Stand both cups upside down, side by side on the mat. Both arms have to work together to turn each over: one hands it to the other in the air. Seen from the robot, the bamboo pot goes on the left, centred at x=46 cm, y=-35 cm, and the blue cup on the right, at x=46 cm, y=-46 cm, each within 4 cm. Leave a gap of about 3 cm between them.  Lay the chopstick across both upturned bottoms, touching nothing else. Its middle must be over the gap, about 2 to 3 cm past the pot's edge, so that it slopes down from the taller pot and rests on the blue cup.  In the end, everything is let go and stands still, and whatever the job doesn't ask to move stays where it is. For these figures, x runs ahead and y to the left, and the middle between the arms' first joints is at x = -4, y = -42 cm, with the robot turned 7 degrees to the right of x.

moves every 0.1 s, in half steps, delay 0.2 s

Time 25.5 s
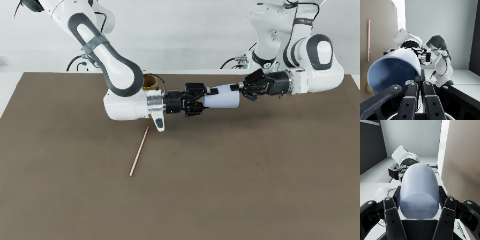C554 R534660387599499513501600500064e400603455 L543651389401503485498400499004e617586501

R501500506 L500500500500502500532
R500500504 L500500500500502500532
R500498504 L500500500500502500519
R496498500 L506500501500502500506
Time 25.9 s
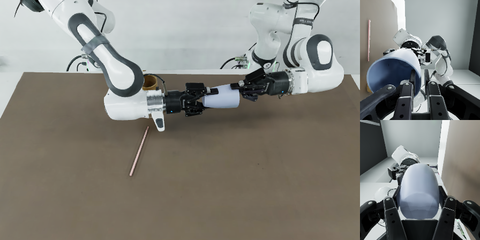C554 R534661387599499513501600501064e400603455 L543651389401503485498400499023e617586501

R493496500 L513500502
R482496497 L528500504
R472496496 L542500507
R462502495497498507490 L557504512
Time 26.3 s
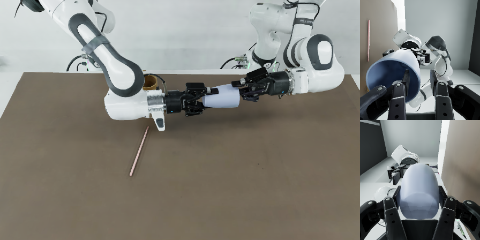C554 R535661388599499513501600501064e400603455 L544651389401502485498400499036e617586501

R454504498497498511490 L569508516
R453516501495496526490 L570516518500502500540
R455526507493494542490 L565524518500502500540
R460538511492494559490 L555538520501502502540
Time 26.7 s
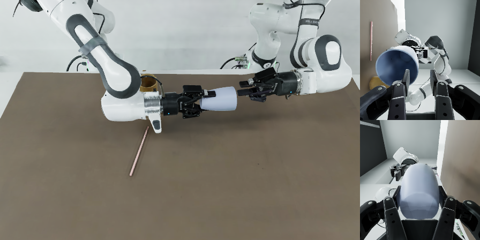C554 R531662385599501511499600500064e400602457 L552651389401502485498400500036e618586501

R466544509492496571490 L546550521499502503539
R470548509491498576490 L538554519498502501526
R473548505492500578490 L533556515497502502513
R472546501491502576490 L525548510
